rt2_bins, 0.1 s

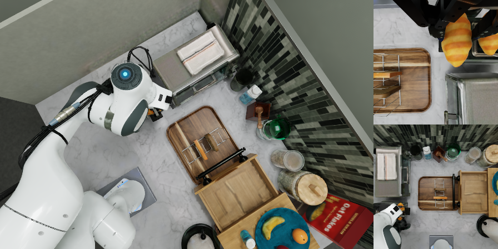R 364 290 285, 0 1 -100, 3 100 1, 49. Camera 398 90 1043, 6 8 -100, 86 -52 1

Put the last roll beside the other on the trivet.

0 124 150 129 128 128 126 228
